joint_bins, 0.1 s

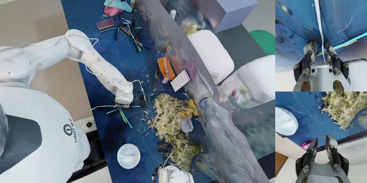R joints 26 -40 -43 -105 -4 -10 55, 383 -244 142, 4 7 -100, 89 -45 0, 25. L joints 30 -54 -2 -95 21 33 -67, 328 146 18, 0 0 -100, -46 -89 0, 26. Camera 298 -113 943, 13 33 -94, 93 -36 0

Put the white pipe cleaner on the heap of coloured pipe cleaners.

128 128 128 128 128 128 128 56 128 128 128 129 128 128 129 56
